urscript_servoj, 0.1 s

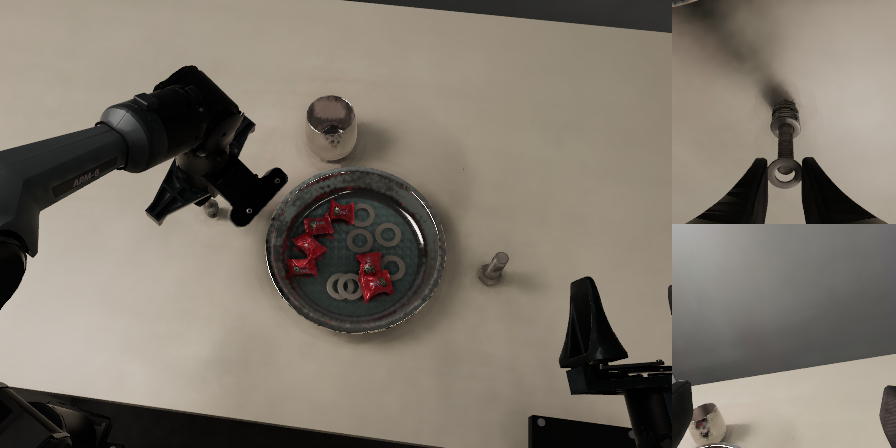R joints 11 1 -1 18 5 1, 180 -257 249, 98 20 4, 21 -93 -31, 100. L joints -19 105 -66 16 56 86, 322 194 75, 13 21 -97, -86 51 0, 18. Camera -13 -19 741, 42 6 -91, 13 -99 0
servoj([0.1895, 0.0099, -0.0175, 0.3120, 0.0808, 0.0195]) # right
rq_move(0) # right
servoj([-0.3401, 1.8405, -1.1514, 0.2706, 0.9796, 1.5023]) # left
rq_move(209) # left

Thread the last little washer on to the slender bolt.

servoj([-0.3947, 1.8079, -1.1861, 0.2605, 1.0553, 1.4735]) # left
rq_move(224) # left
